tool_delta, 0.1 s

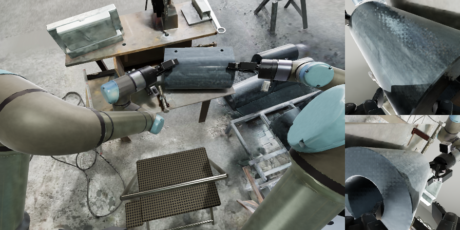R 212 585 518, -93 19 32, -34 -77 -53, 77. L -34 591 546, 72 26 65, -54 80 27, 71. Camera 730, -5 89 45, 100 5 0

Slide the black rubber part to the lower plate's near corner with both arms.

R502500499500500500499 L501497499501502500499
